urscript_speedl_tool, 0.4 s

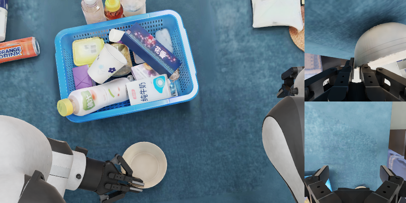R 261 712 186, -1 100 0, 7 0 -100, 85. L -42 977 80, 84 52 -15, 32 -25 91, 8. Camera 1031, 0 96 29, 100 0 0

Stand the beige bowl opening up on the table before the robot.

speedl(in_tool([0.000, 0.000, 0.000, 0.00, 0.00, 0.00]), a=5) # right
rq_move(0) # right
speedl(in_tool([-0.001, 0.000, 0.001, 0.00, 0.00, 0.00]), a=5) # left
rq_move(188) # left
